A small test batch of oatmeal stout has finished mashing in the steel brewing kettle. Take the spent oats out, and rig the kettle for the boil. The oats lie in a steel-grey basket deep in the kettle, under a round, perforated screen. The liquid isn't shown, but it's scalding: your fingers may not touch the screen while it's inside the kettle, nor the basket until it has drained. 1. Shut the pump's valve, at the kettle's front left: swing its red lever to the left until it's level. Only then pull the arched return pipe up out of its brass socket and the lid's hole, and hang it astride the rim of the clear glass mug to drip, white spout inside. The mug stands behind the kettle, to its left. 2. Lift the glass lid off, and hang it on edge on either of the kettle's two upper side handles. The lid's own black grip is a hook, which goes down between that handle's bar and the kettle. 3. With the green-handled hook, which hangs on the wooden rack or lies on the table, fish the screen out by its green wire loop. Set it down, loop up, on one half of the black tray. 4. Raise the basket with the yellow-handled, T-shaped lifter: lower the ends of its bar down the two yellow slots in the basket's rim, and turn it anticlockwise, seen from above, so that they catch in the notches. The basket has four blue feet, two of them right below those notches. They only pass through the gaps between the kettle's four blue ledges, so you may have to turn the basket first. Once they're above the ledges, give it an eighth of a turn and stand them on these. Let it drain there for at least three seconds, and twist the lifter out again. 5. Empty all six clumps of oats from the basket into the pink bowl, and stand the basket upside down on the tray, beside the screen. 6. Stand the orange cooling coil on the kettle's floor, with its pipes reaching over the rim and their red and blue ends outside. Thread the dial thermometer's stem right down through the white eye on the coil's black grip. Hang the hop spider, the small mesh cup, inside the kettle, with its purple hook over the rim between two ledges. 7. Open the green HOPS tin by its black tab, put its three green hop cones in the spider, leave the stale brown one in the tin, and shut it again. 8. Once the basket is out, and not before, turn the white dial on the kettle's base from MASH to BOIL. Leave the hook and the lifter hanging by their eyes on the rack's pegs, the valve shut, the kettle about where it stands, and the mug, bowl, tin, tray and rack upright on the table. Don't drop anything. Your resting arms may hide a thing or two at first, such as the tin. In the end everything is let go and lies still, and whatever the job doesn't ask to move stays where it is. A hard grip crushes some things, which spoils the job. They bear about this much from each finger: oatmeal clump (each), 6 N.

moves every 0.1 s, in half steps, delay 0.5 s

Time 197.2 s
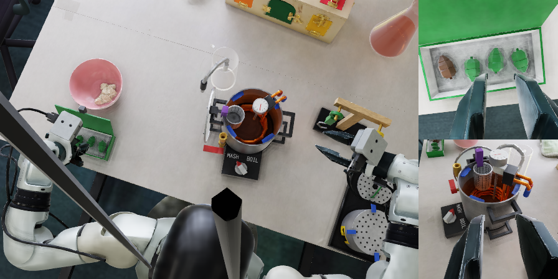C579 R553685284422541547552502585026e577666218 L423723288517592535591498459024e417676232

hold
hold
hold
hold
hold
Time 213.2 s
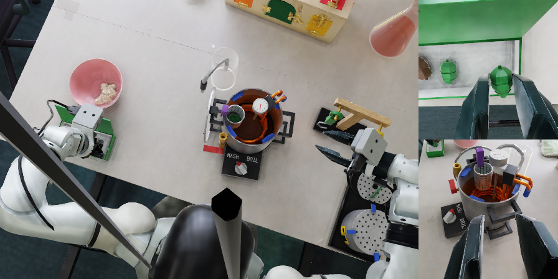C579 R553685284422541547552502585026e577666218 L433724289508598518594498466019e426648251

L633422541526556463490
L626412539529554464490
L625410537529554464490
L620408535534552467490
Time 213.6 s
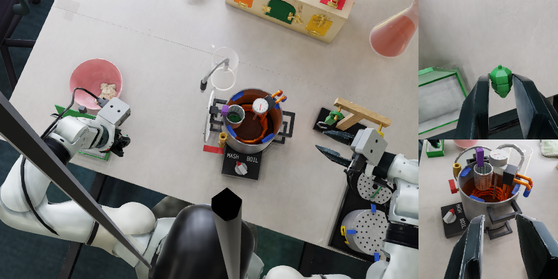C579 R553685284422541547552502585026e577666218 L453718291530594513580482442019e426650253

L621408532537552468490
L621422526535552470490
L621438522535550475490
L608476516529544482490
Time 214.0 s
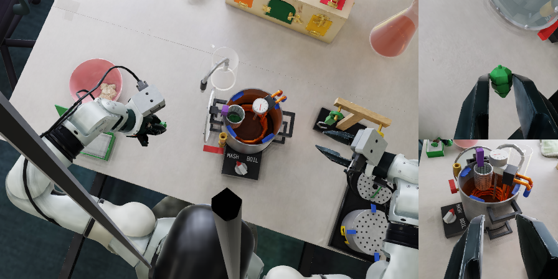C579 R553685284422541547552502585026e577666218 L479704297557582508546476415019e427657262

L596504513527538487490
L568520509520528492490
L552516505517522493490
L528510504510510498490
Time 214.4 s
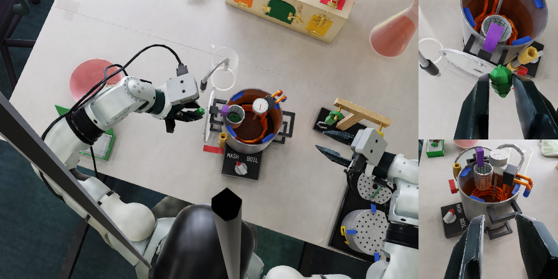C579 R553685284422541547552502585026e577666218 L498693300571570502516486402019e433662272

L512508502505504502490
L507488501506502498490
L509486501505502496490
L509484501505502496490
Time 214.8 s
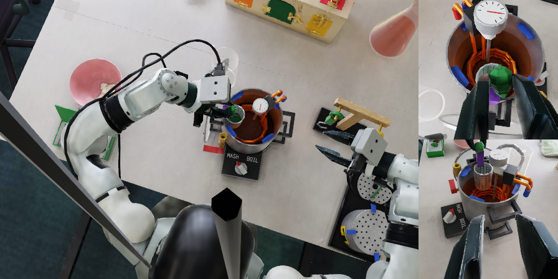C579 R553685284422541547552502585026e577666218 L513694301576564493494497400019e443668280

L509484501505502496490
L506484500505502496490
L506488500
L504492498
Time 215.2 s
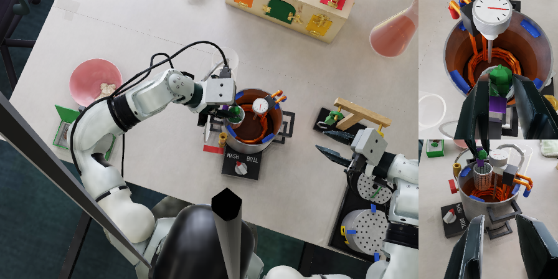C579 R553685284422541547552502585026e577666218 L515697301575566492492498400019e444669281

L502496499
hold
hold
hold
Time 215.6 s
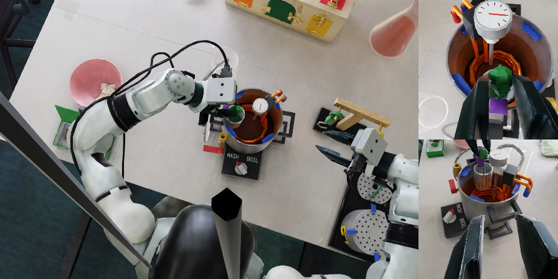C579 R553685284422541547552502585026e577666218 L515696302575565493492499400019e445669281

hold
L498514501
L499524503
L499530503
L499524503
L500522500
L500522500
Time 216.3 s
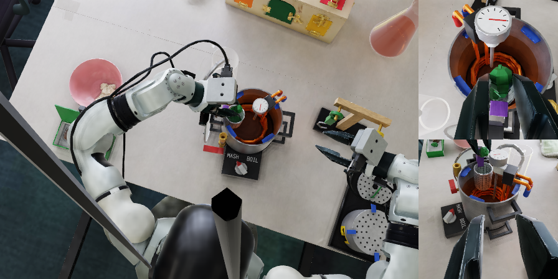C579 R553685284422541547552502585026e577666218 L516695302576565494491500400019e445669281

L500524500
L498524501
L498522501
L498518501
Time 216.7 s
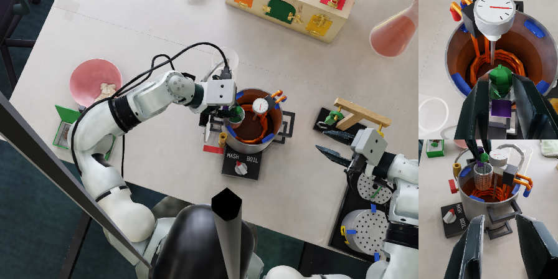C579 R553685284422541547552502585026e577666218 L516699302576564494491501400019e444670281

L499512498
L499508498498500501514
L499508498
L498506501
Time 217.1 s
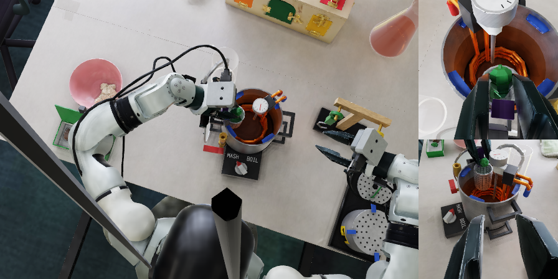C579 R553685284422541547552502585026e577666218 L516702302576564494491501400019e444672281

L497506499498500501492
L497506499499500503491
L500504500501500502494
hold
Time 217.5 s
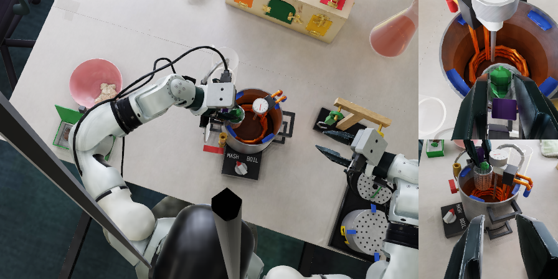C579 R553685284422541547552502585026e577666218 L516703302576564494491501400026e444672281

hold
hold
hold
hold
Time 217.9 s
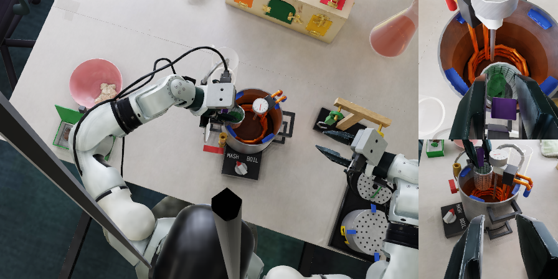C579 R553685284422541547552502585026e577666218 L516703302576564494491500400023e444672281

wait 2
L492478501
L484458502
L484444504496490506500
L492442506493478509500
L487452501488464518500
L479464496485456521500
L445482477479458522500
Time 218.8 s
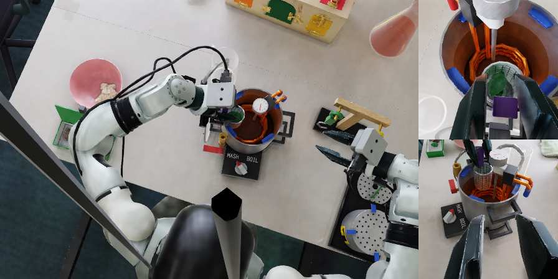C579 R553685284422541547552502585026e577666218 L515702302576565495492502400023e444671281

L415494461475462519500
L384510444472468516500
L372524431469474515500
L371544432466476518500
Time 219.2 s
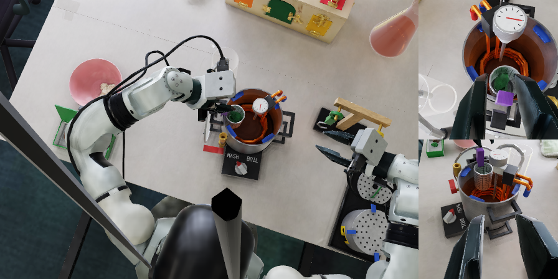C579 R553685284422541547552502585026e577666218 L513692304571570505507500400023e444665281

L377554438465478521500
L384572455465476525500
L381586473465472531500
L378594483469468530500
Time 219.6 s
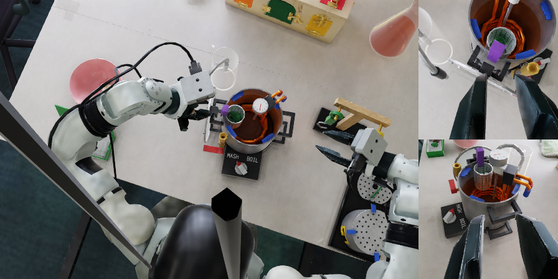C579 R553685284422541547552502585026e577666218 L496691300560579511532489406023e437661275

L372592488474464532500
L357580489485460532500
L354572486491458530500
L342554495503456529500
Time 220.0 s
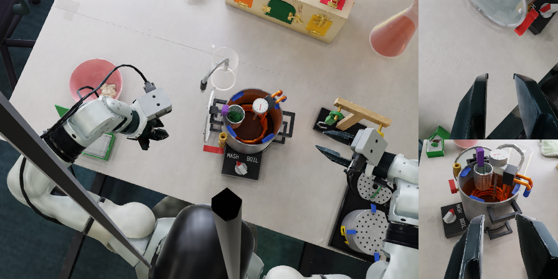C579 R553685284422541547552502585026e577666218 L474702290546589503549477416023e426655260

L343544502511458526500
L345528507519462525500
L351518505522466521500
L383508500518476517500
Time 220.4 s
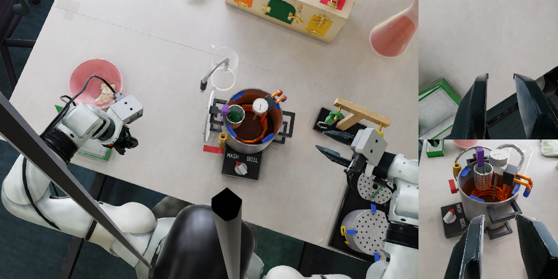C579 R553685284422541547552502585026e577666218 L452716288530596498569477432023e426652256

L413504494510482513500
L449500491503488507500
L467500488499490507500
L478500488498492505500
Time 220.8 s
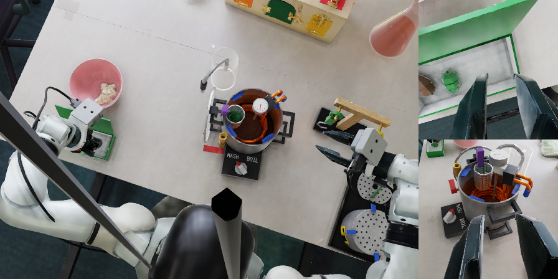C579 R553685284422541547552502585026e577666218 L429723290517598510585491448023e426649253

L481500486497494503500
L481500486497494503500
L481500486495494504500
L485500491497496503500
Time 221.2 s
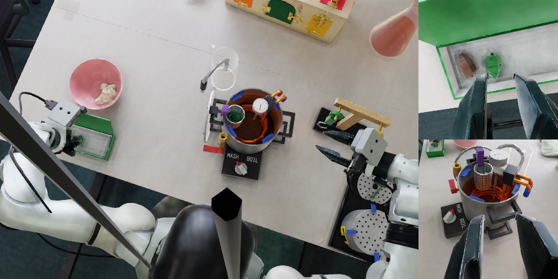C579 R553685284422541547552502585026e577666218 L418724291511598519589499454023e426649252

L490500496
L495500498
hold
hold
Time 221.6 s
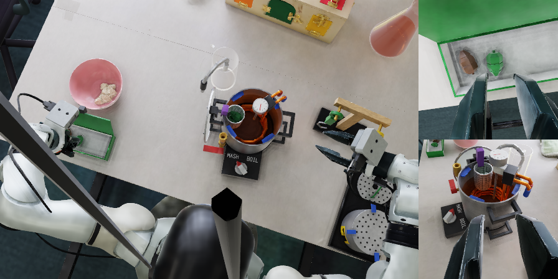C579 R553685284422541547552502585026e577666218 L417724290510598519589499455023e426649252

hold
hold
L502516504500498500500
L505528507500494500500
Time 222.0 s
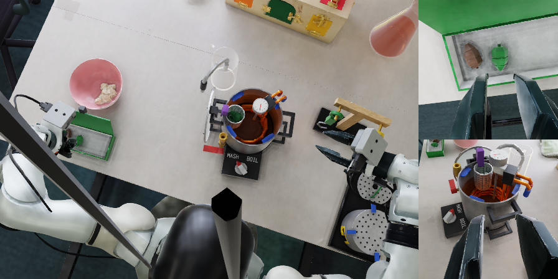C579 R553685284422541547552502585026e577666218 L415724290509598518590500457023e426649252

L506534508500494500500
L503526507
L502522504
L502518504
L503518503
L502518506
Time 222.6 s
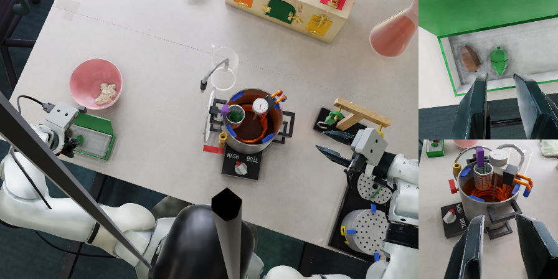C579 R553685284422541547552502585026e577666218 L416728290509598518591500458023e425651253

L502518506
L502516504
L501510502
L503504501
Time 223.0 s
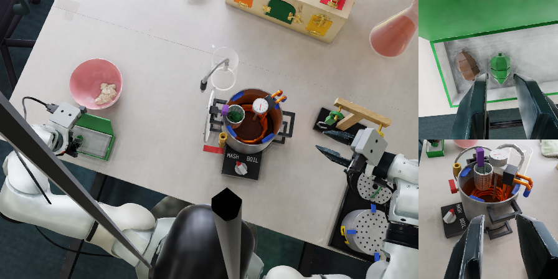C579 R553685284422541547552502585026e577666218 L416731291508598518591500459023e425653255

L503502501500498500486
L503502501500498500486
L504502500500498500491
L504502500499500498492
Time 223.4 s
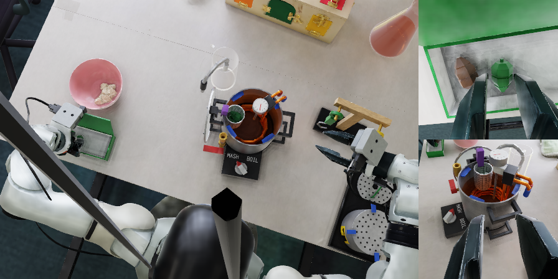C579 R553685284422541547552502585026e577666218 L416733292508598518591500459023e425655256

L504502500499500498492
L504502500
hold
hold
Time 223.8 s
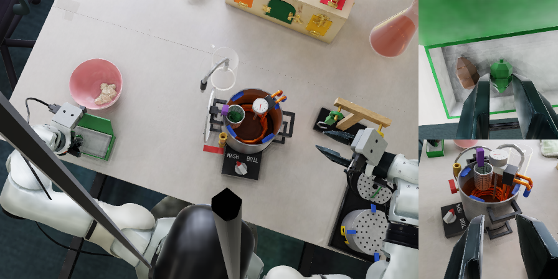C579 R553685284422541547552502585026e577666218 L416734292508598518591500460018e425655256

hold
L503480501
L502460499
L502446499
L499444498
L524458495495510498490
L546468492491516493490
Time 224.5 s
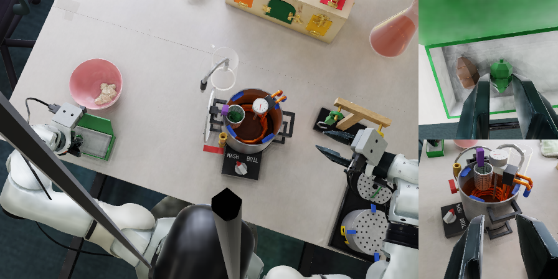C579 R553685284422541547552502585026e577666218 L416733292508598518592500460018e425654256

L583472487485526485490
L608464484485534478490
L627454489487540473490
L632448496493544473490
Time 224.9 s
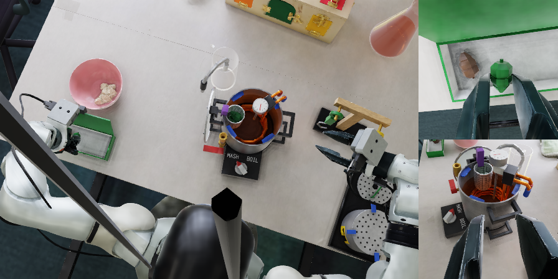C579 R553685284422541547552502585026e577666218 L417726292509598518592498460018e426651253

L634442510503546471490
L636438520509548470490
L634432532518548471490
L630428538524548473490
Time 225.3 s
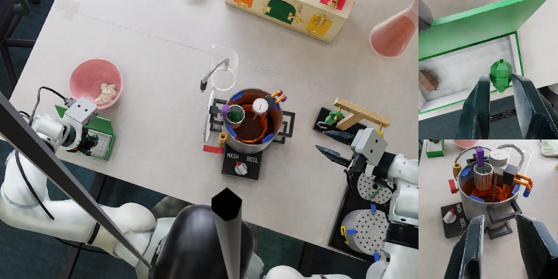C579 R553685284422541547552502585026e577666218 L432721289523597506583484447018e426649253

L624422540530548477490
L622420539532546478490
L617424538536544481490
L615430537536542483490
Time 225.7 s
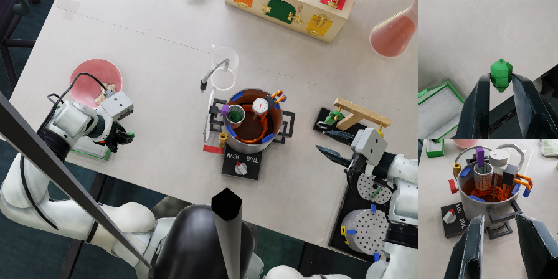C579 R553685284422541547552502585026e577666218 L456712290541591498562470427018e426652256

L620450535537540489490
L625470531534540493490
L614500525529534497490
L598516523525528498490
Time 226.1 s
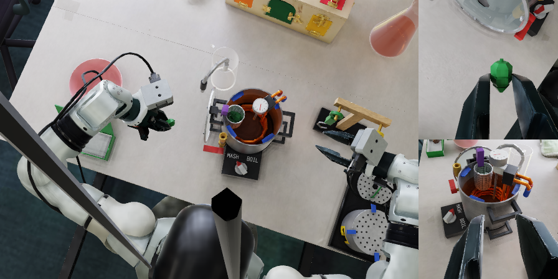C579 R553685284422541547552502585026e577666218 L483698296557582495527475407018e431661269

L566516518519518499490
L543506515516512498490
L519496514513504499490
L510488509510502498490
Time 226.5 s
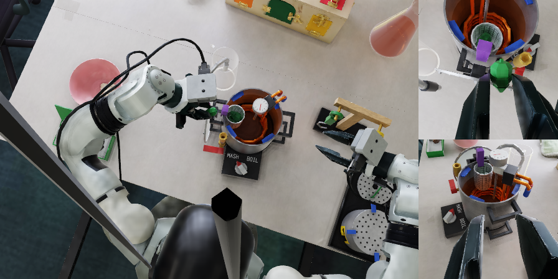C579 R553685284422541547552502585026e577666218 L506693300561579493499491400018e444665280

L505484507507500497490
L505482507507500497490
L504482505507500497490
L504482505507502497490
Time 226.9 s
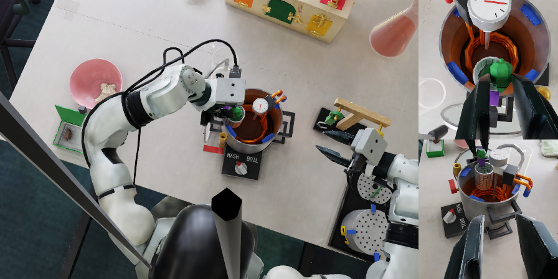C579 R553685284422541547552502585026e577666218 L514697301560580492491497400018e452667284

L503486503505502496490
L503490503
L503494501
hold
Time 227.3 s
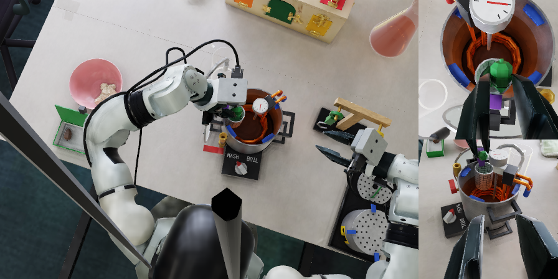C579 R553685284422541547552502585026e577666218 L515697301559580493491498400018e452667284

hold
hold
L499512503
L499522503
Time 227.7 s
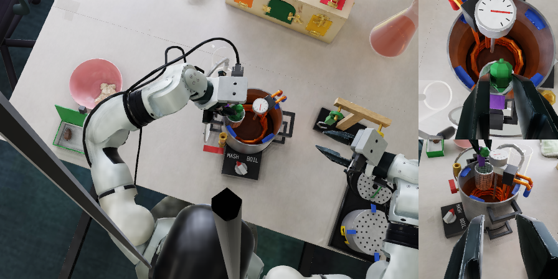C579 R553685284422541547552502585026e577666218 L515696302561579494491500400018e452666284

L497530503
L499524503
L500520500
L499522498
L498524496
L500524496
